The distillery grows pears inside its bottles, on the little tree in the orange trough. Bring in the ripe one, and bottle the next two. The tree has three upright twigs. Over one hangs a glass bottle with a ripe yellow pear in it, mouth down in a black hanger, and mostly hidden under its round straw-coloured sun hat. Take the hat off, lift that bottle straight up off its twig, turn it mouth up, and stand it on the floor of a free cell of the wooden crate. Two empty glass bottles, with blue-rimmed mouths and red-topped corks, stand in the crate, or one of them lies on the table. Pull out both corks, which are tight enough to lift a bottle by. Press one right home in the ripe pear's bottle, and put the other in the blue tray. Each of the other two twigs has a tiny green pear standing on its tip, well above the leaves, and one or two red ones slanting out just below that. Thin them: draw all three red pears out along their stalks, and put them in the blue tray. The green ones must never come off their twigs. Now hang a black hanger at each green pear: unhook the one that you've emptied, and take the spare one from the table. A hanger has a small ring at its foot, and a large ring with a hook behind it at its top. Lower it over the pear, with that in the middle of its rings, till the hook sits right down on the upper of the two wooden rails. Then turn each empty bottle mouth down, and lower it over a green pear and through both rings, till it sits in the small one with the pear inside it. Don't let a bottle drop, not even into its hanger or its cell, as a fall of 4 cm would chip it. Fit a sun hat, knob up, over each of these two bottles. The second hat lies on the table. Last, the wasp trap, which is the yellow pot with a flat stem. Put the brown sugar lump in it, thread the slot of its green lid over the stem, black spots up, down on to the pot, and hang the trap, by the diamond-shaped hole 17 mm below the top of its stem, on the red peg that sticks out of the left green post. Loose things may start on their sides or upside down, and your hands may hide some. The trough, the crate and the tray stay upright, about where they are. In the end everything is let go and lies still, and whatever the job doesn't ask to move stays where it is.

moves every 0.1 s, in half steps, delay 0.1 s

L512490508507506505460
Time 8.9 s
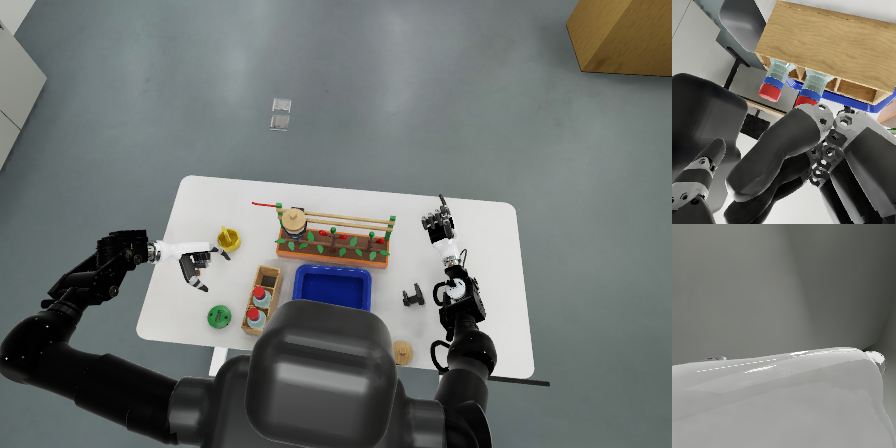C565 R578754387489424564517562576093e576734279 L427754334578539450536538585096e371687277

L525480516514510508460
L550462529527520513468
L565452541534526520483
L581442552540532521494
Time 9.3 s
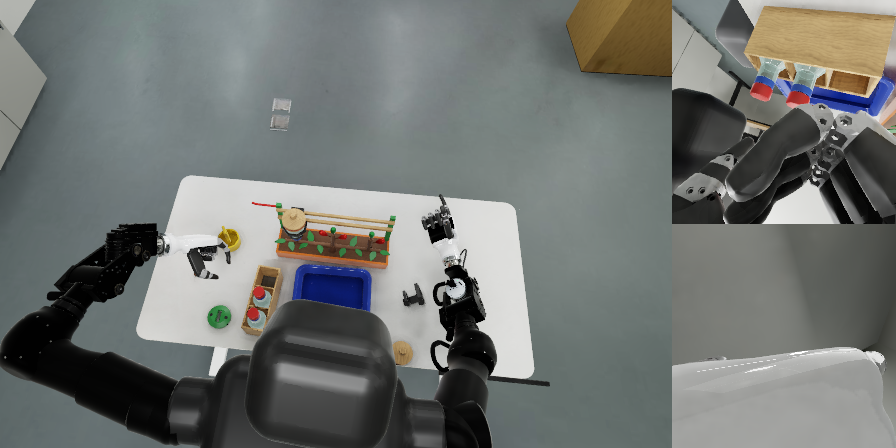C565 R578754387489424564517562576093e576734279 L432749338569552449540531586042e373687279

L588444557545536522500
L597444563545536522500
L600446567545536524500
L604450568545538524500
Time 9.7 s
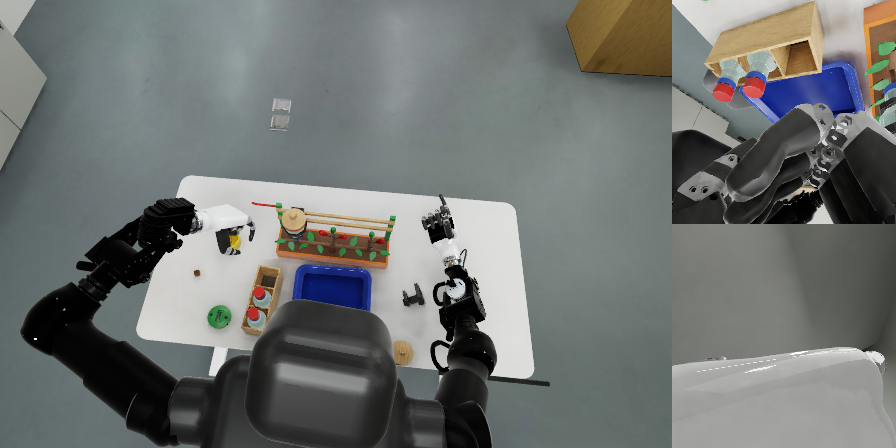C565 R578754387489424564517562576093e576734279 L448740351545578456556513582038e379688291

L604454568545538524500e575476578
L601458565540534521500e575470567
L597454565540532517500
L575470545529524513500
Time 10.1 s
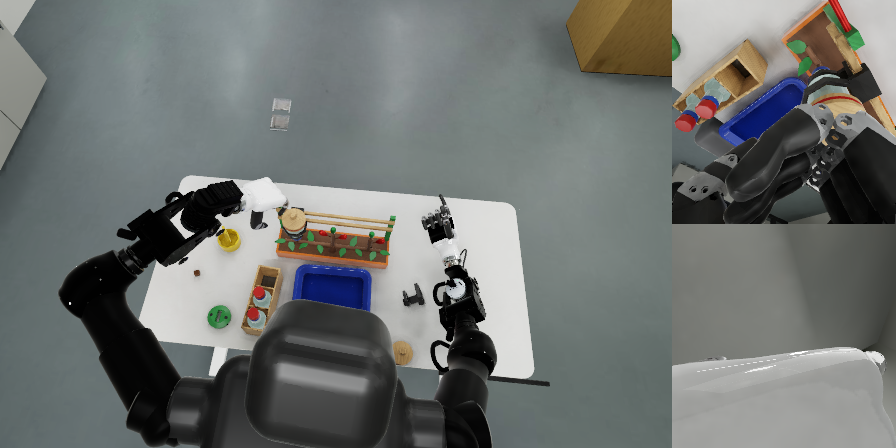C565 R578754387489424564517562576093e576734279 L466733365520595475573502568038e392685305

L556482526518516509500
L527490513509508504500
L513494504
hold
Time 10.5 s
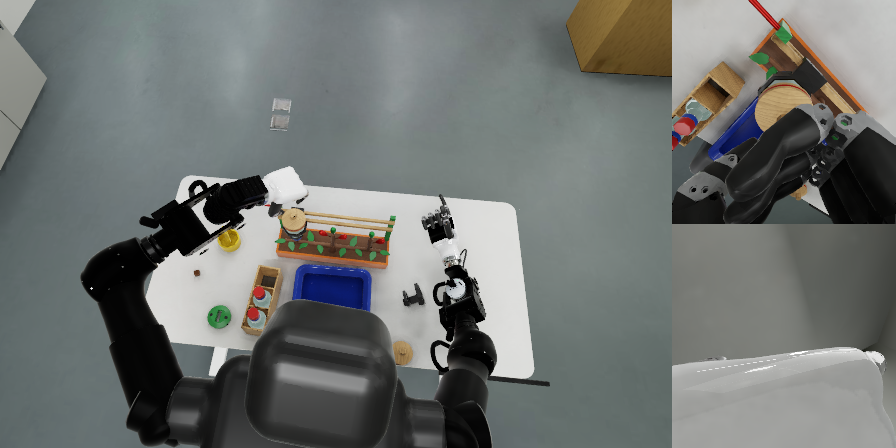C565 R578754387489424564517562576093e576734279 L475730370512598485580500561038e400683310

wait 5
L502514498
L503528495500502500500
L502540491
L504542491498504500500
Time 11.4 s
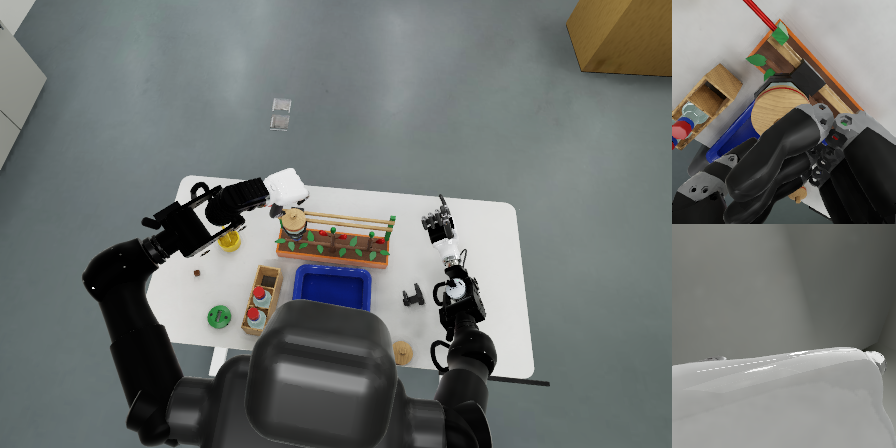C565 R578754387489424564517562576093e576734279 L475733370512598485580499560038e401685310

L504538491
L505532493
L501518496
L501508496
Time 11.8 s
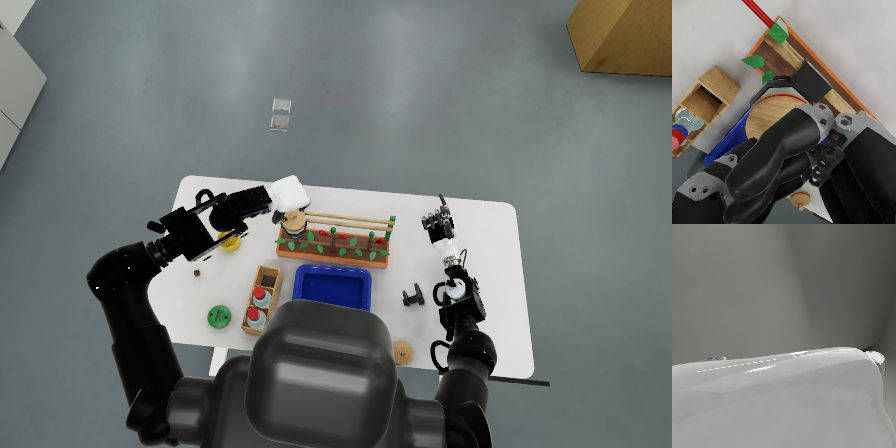C565 R578754387489424564517562576093e576734279 L476739369512598485581499559038e401687310

hold
hold
L500502498500500500463
L500502498500500500463
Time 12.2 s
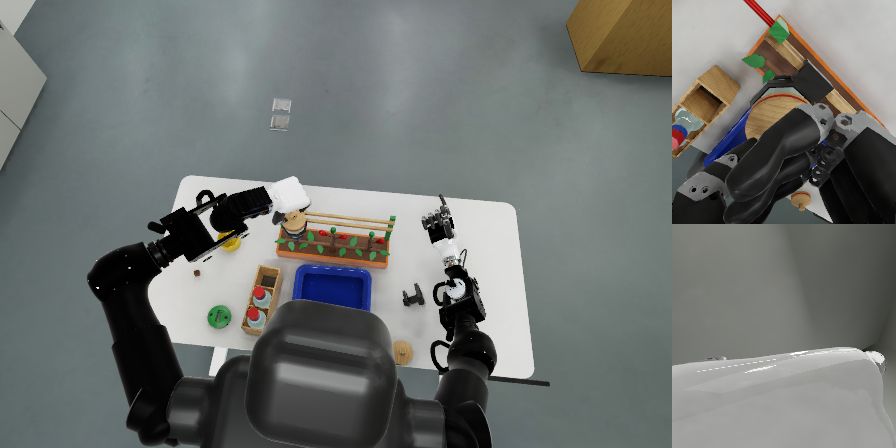C565 R578754387489424564517562576093e576734279 L476739369512598484581499559026e401687310

L500502498500500500489
L500500500500500500489
L500500500500500500489
L500486500
L500472500
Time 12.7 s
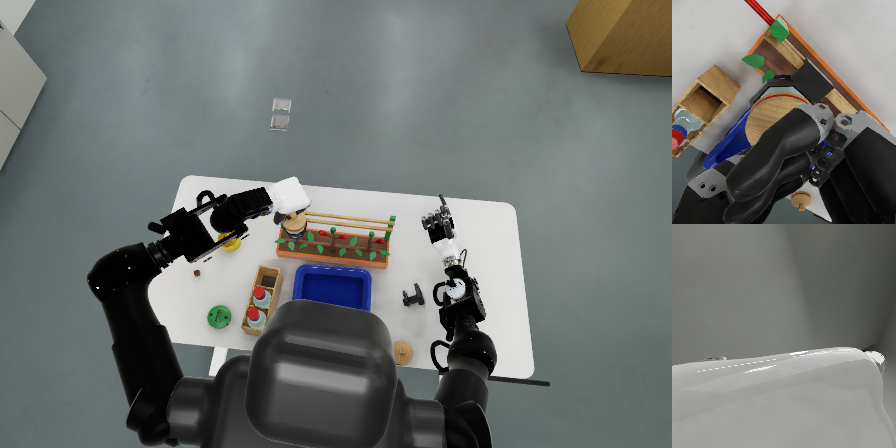C565 R578754387489424564517562576093e576734279 L476739369512598484581500559015e400687310

L491454498
L483448495502498500490
L446476482504492497490
L413510467504490497490
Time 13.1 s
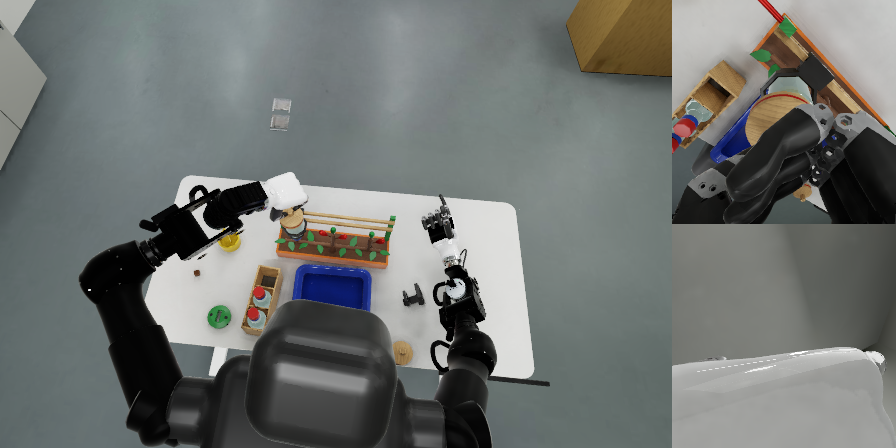C565 R578754387489424564517562576093e576734279 L472731366514598486580497560015e395684306

L393548463502490500490
L398564466502490502490
L406582466498492502490
L415588469496494503490
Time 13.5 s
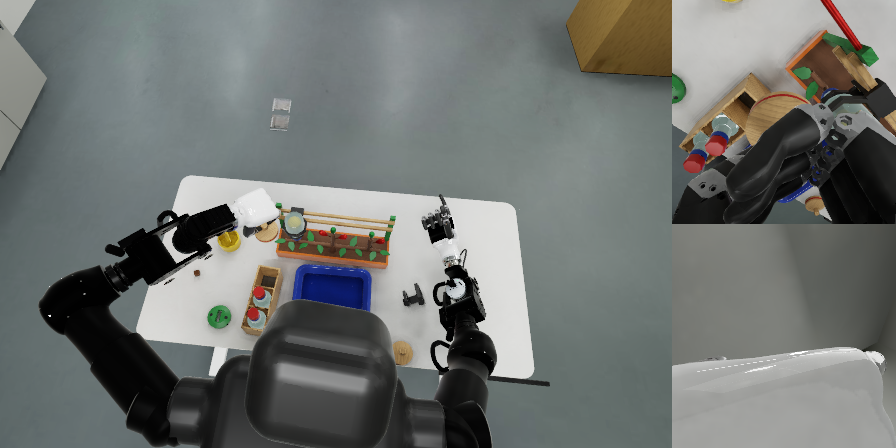C565 R578754387489424564517562576093e576734279 L456741360515598488577496563015e383686296

L421594470
L429598470
L433602470494500501490
L436604473494500501490
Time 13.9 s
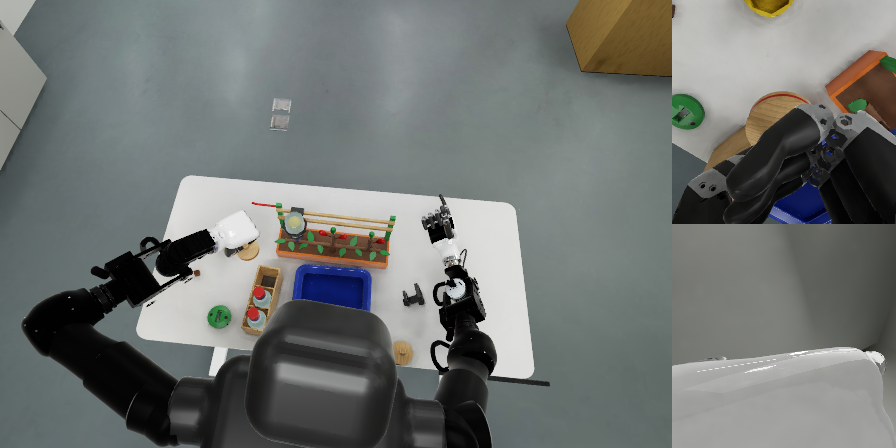C565 R578754387489424564517562576093e576734279 L442759355514598488577497564015e377689288

L441604478494500501490
L449606477494500501490
L471592485
L488578490
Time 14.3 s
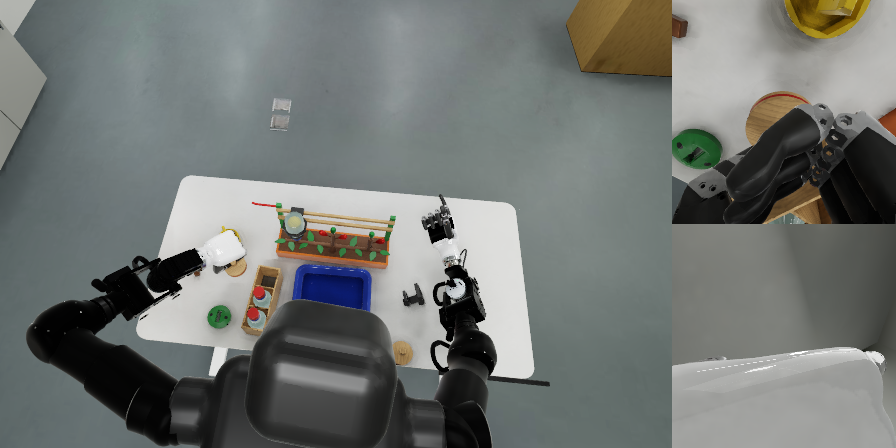C565 R578754387489424564517562576093e576734279 L431780351513598485577499563015e376695286

L500554498
L500540498
L502520502
L500508500
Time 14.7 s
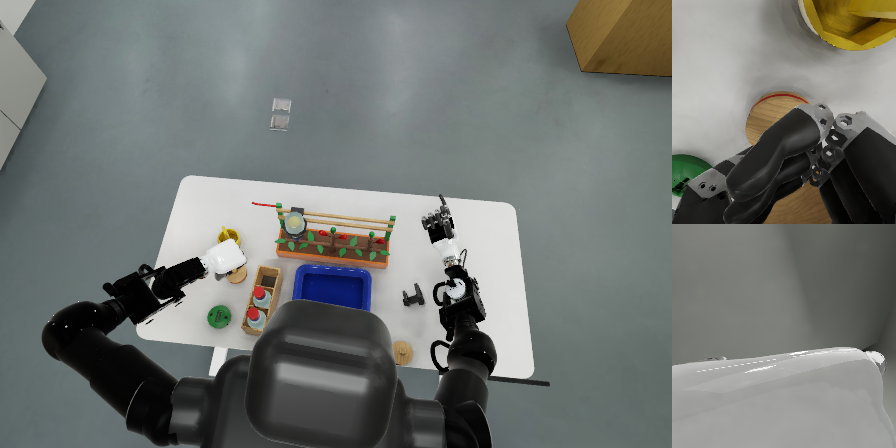C565 R578754387489424564517562576093e576734279 L430790350513598484577500563015e378701287

hold
hold
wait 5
R483490505502494487477 L500500500500500500529
R466478512504490477477 L500500500500500500529
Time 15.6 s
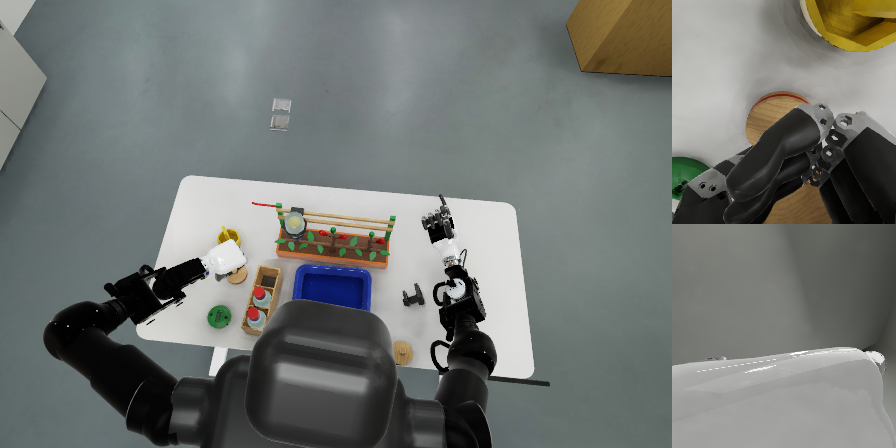C565 R577754388488424564517562577087e576733279 L430790350513598484577500563016e379701287

R439458519509482460491 L500498500500500500519
R417446523510476445500 L500498500500500500505
R406442521511472437500 L499478504
R401444514512470435500 L495458507
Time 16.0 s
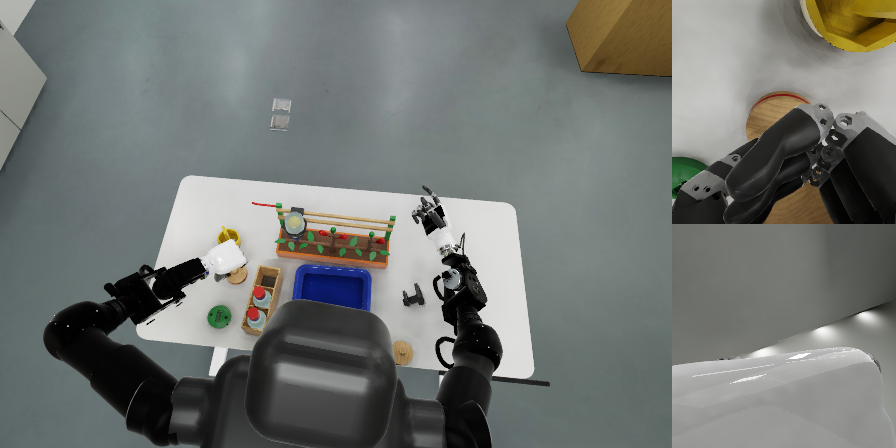C565 R562747391454431556524551582071e578729281 L430790350513598484577500563034e378701287

R399452506514470434500 L494448511
R398456500514470434500 L492452510
R395464493514470434500 L495470505
R394466489514470434500 L498488502
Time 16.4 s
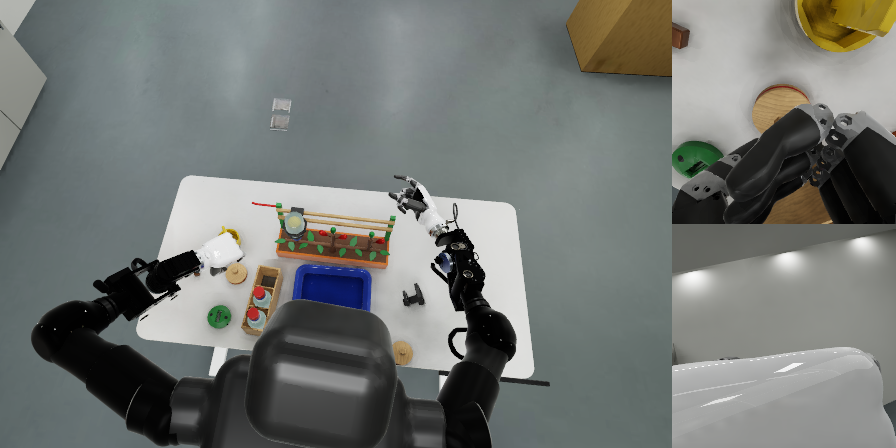C565 R537739391413465534524528593071e583718286 L428781352513598485577500564034e377696286

R392474479512470435500
R391478473512470435500
R390486465512470435500
R389490461514470434500
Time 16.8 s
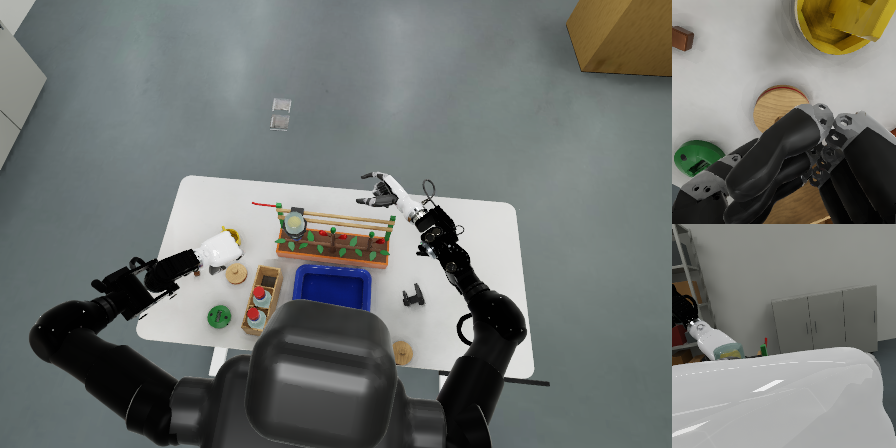C565 R515737386401510512513512598071e583707292 L428781352513598484577500564034e376696286

R388498454513470437500
R385502448511470441500
R395506448511472447500
R403510447509474451500
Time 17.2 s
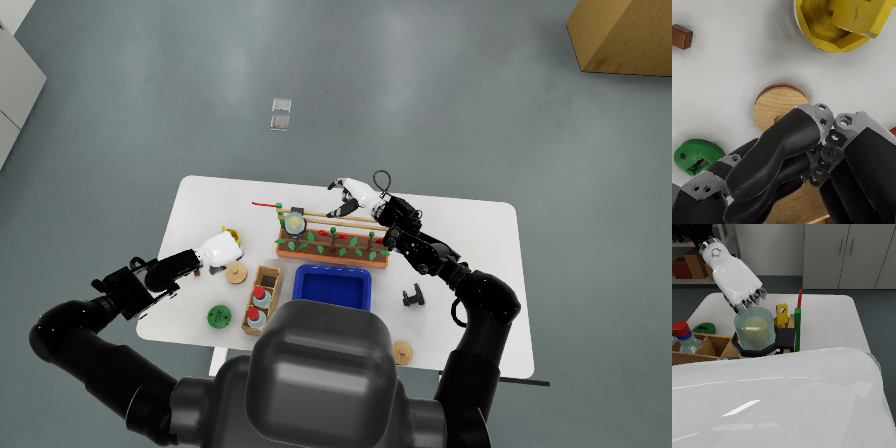C565 R497739377412548498499503600071e576697299 L429781351513598484577500563034e376696286

R429508458508482466500
R448504471506486479500
R477504488502494489500
R489500496e489486504
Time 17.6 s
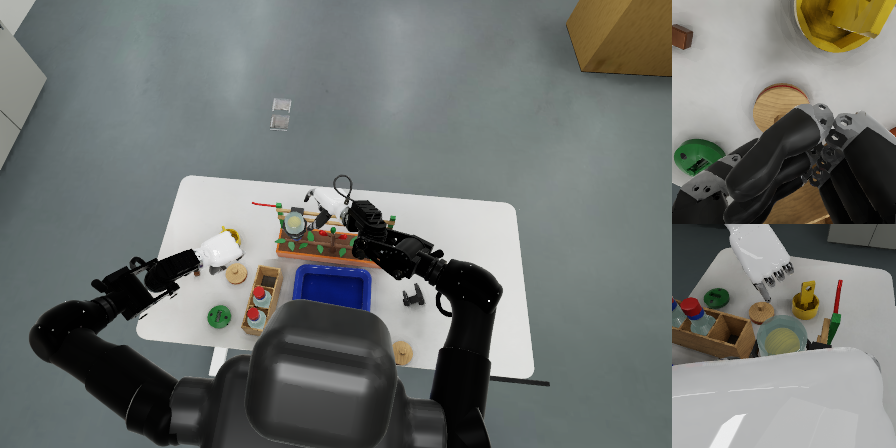C565 R484741370426566491487499599071e568692303 L429781351513598484577500563035e376696286

Re496488501
R498496502
hold
hold
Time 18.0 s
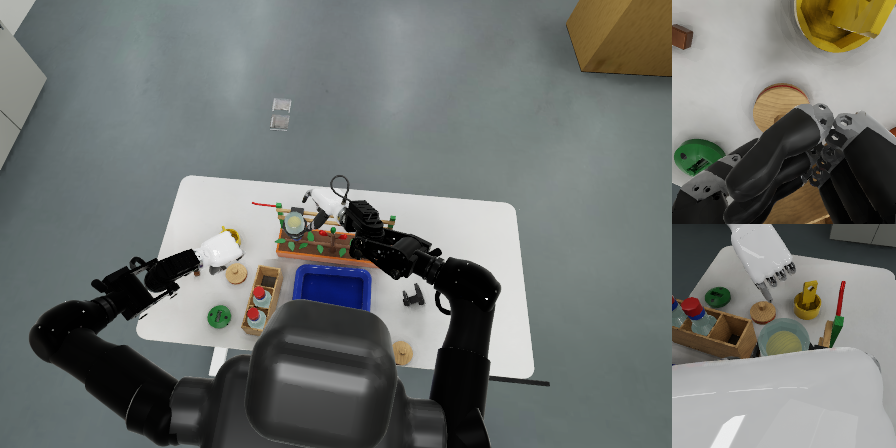C565 R484741370426567491487500599071e566691304 L428781351513598484577500563035e376696286

hold
R489508496
R477516494
R472526493502500500500
R471528495
R475526495e475500507
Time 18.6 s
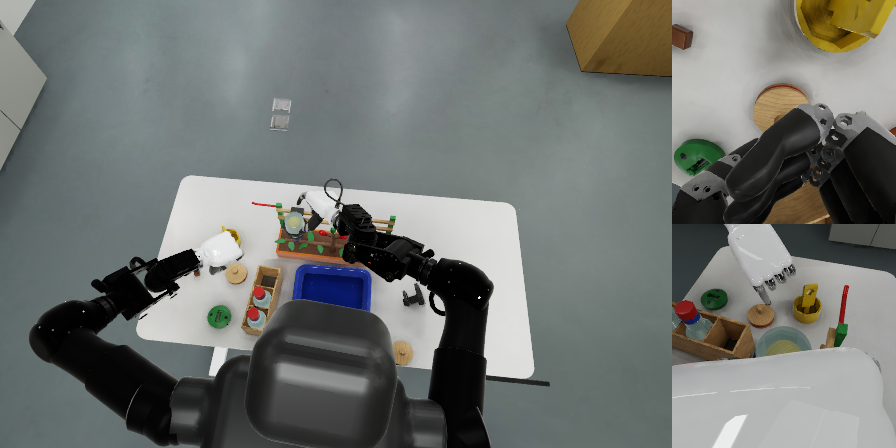C565 R479744369426567492487498599071e563692304 L429781351513598484577500563035e376696286

R479522494e477494506
R487508498
R496502499
hold
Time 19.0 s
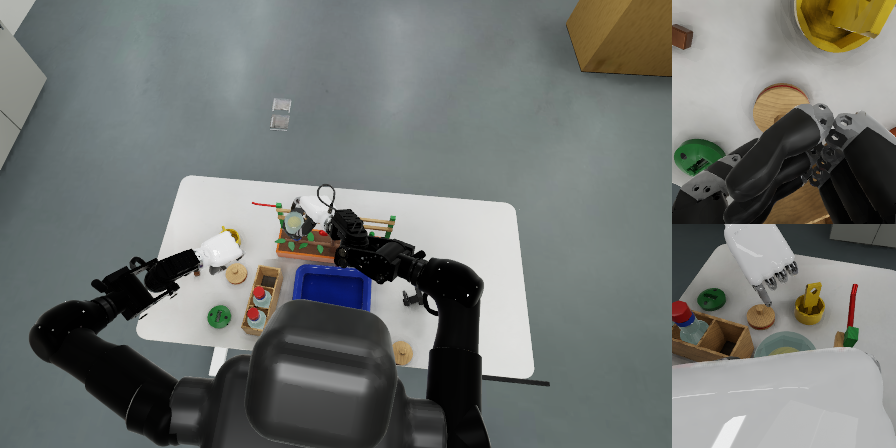C565 R476748369426567491487499599071e560692305 L429781351513598484577500563035e376696286

hold
R500500502500500500460 L500500500500500500513
R500500502500500500460 L500500500500500500513
R500500500500500500460 L500500500500500500508
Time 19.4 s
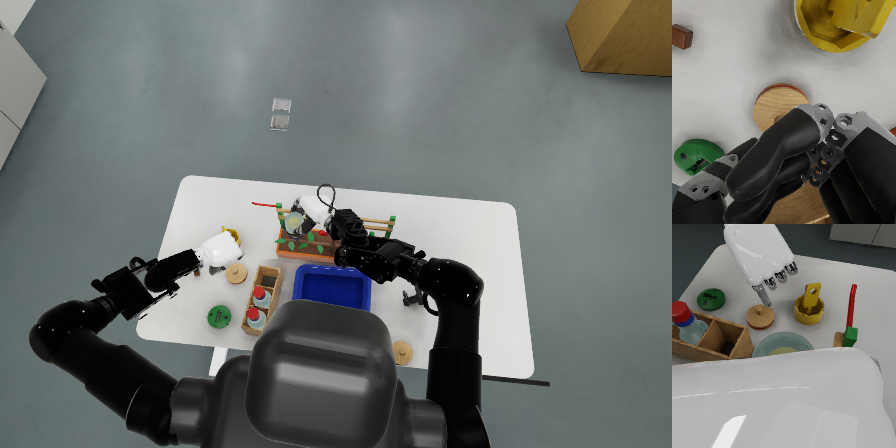C565 R476748369426567491487499599049e560692305 L429781351513598484577500563044e376696286

R500500500500500500460
R500500500500500500460
R500500500500500500460
hold
R500484500 L511486496499502496500
R500470500 L525474493499504492500
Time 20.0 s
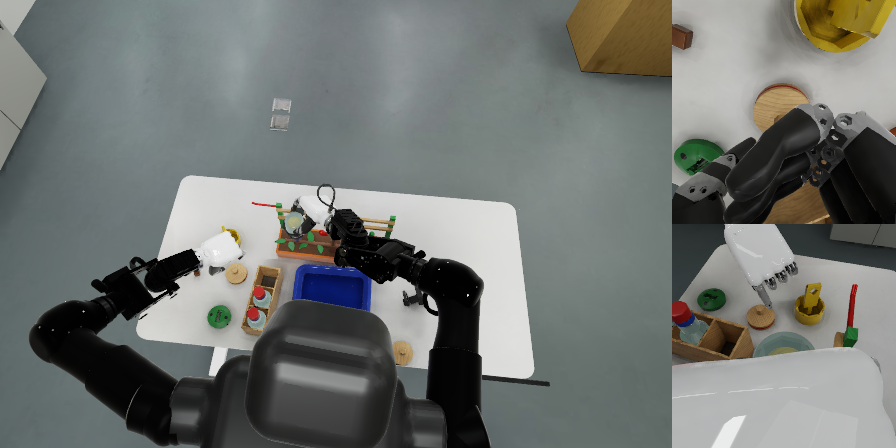C565 R476748369426567491487499599049e560692305 L429780351514598484577500563046e376695286

R500452502 L545450492499508486500
R502446502 L559434487498510480500
R500436502e502448498 L567420486500512478500
R500428502e499440496 L568418485500514478500
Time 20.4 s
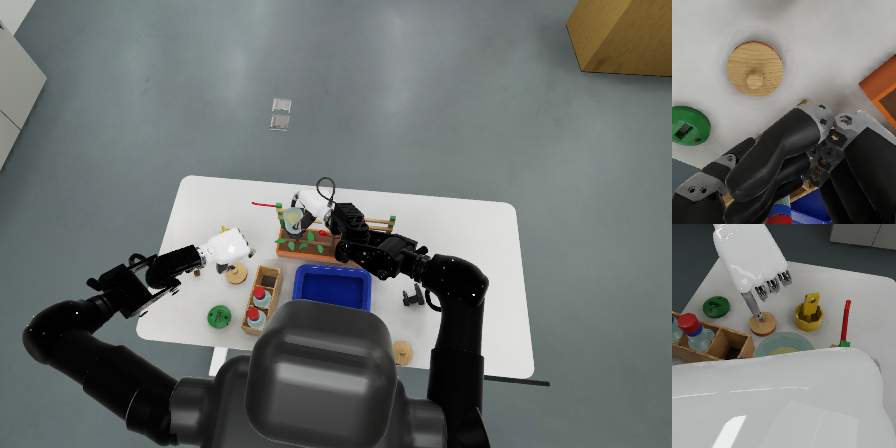C565 R476739368426567491487500599049e561687305 L439769349525595481580491559046e376692285

R501418504 L572416485500514478500
R503420504 L572416485500512478500
R526448475489504518490 L574416482500512476500
R553476447476506535490 L574418482500512476500
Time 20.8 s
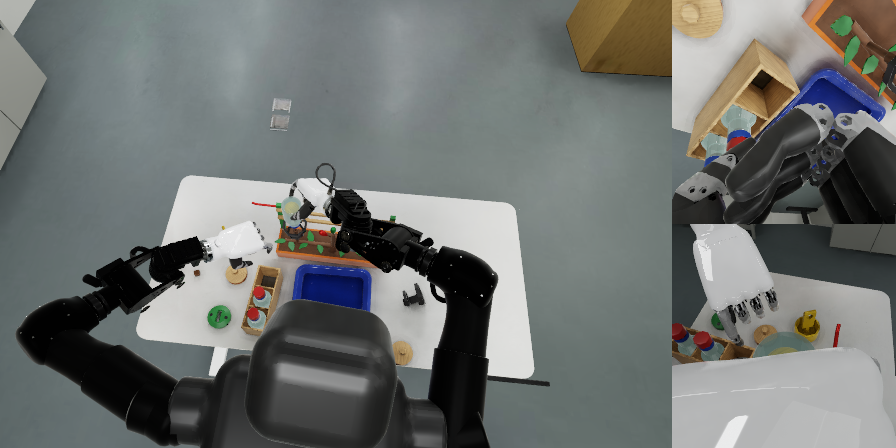C565 R476724366423563489487502599049e566678302 L457749344541588477583475551046e376689286

R576506435466510545490e614512457 L574418482500514476500
R579512433462512550490e612522445 L578418482500514476500
R577516435460514550490 L578418482500514476500
R574518438457514555490 L578418480500514476500
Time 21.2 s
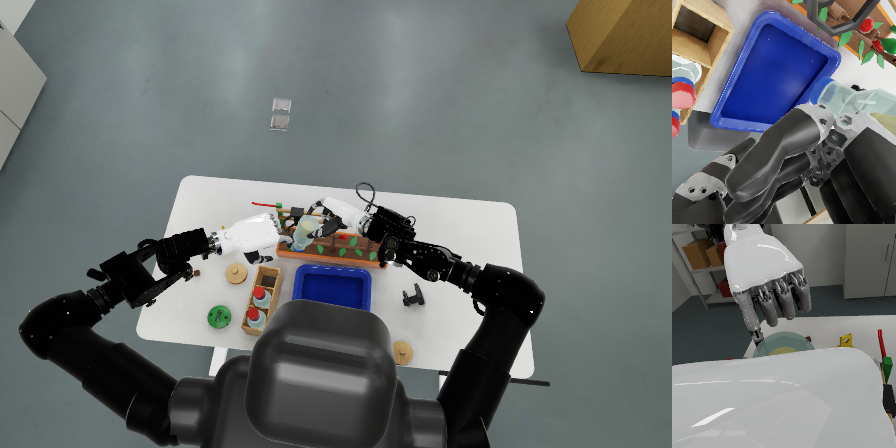C565 R490725351406528482489525596049e585683293 L472732341554580472581461544046e377689288

R569522443456514557490 L572424483500512478500
R565524445456514557490 L568430483500512480500
R556524449456512557490 L550448487499510486500
R549526454456512557490 L535466492500506490500
